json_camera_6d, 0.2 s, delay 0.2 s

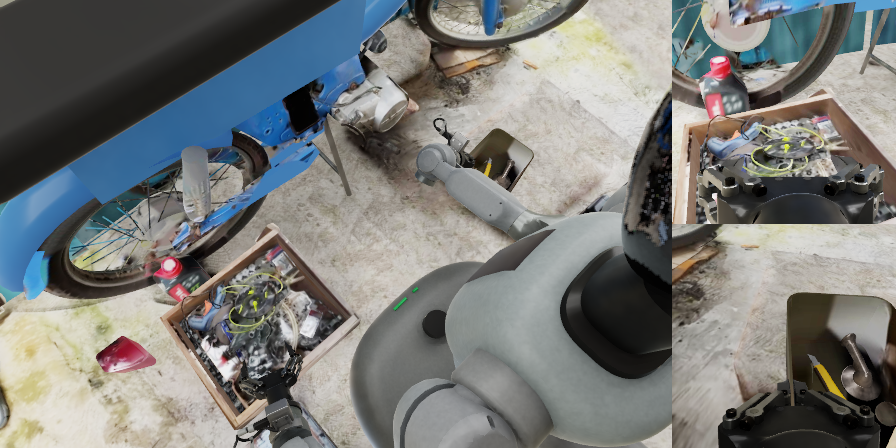R 412 -208 1342, 54 -18 82, 72 60 -34, 3. L -163 290 997, -35 -45 83, 91 -38 17, 97. Camera 1281, 0 -40 -92
{"right": {"position": [0.412, -0.208, 1.342], "rotation": [0.431, -0.779, -0.455, 0.721, 0.601, -0.345], "gripper": 0.003}, "left": {"position": [-0.163, 0.290, 0.997], "rotation": [-0.235, -0.810, -0.537, 0.908, -0.380, 0.175], "gripper": 0.097}}

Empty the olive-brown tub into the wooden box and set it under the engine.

{"right": {"position": [0.396, -0.201, 1.331], "rotation": [0.389, -0.807, -0.445, 0.778, 0.546, -0.311], "gripper": 0.000}, "left": {"position": [-0.163, 0.290, 0.997], "rotation": [-0.235, -0.810, -0.537, 0.908, -0.380, 0.175], "gripper": 0.097}}
